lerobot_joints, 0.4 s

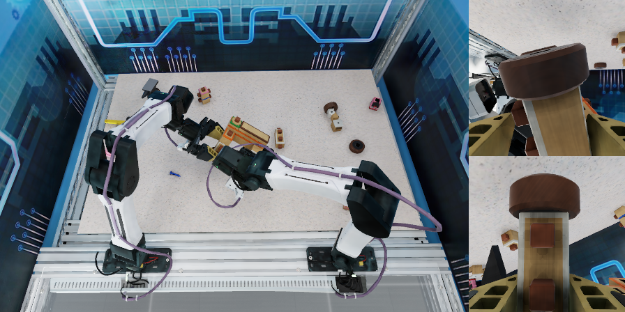R joints 60 95 68 -40 41 -95, 277 -41 141, 71 -6 -70, 41 84 34, 31. L joints -19 111 87 -64 58 -93, 304 53 159, -26 -80 -54, 96 -29 -3, 57. Camera -165 -2 933, 49 1 -87, -1 -100 -2
{"right_j1.pos": 60.0, "right_j2.pos": 95.2, "right_j3.pos": 67.9, "right_j4.pos": -39.7, "right_j5.pos": 41.3, "right_j6.pos": -94.8, "right_grip.pos": 34, "left_j1.pos": -19.4, "left_j2.pos": 110.9, "left_j3.pos": 87.1, "left_j4.pos": -64.1, "left_j5.pos": 57.7, "left_j6.pos": -93.3, "left_grip.pos": 61}

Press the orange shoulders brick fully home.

{"right_j1.pos": 59.9, "right_j2.pos": 95.2, "right_j3.pos": 67.8, "right_j4.pos": -39.7, "right_j5.pos": 41.2, "right_j6.pos": -94.8, "right_grip.pos": 19, "left_j1.pos": -19.4, "left_j2.pos": 110.6, "left_j3.pos": 86.7, "left_j4.pos": -64.3, "left_j5.pos": 58.0, "left_j6.pos": -93.0, "left_grip.pos": 60}
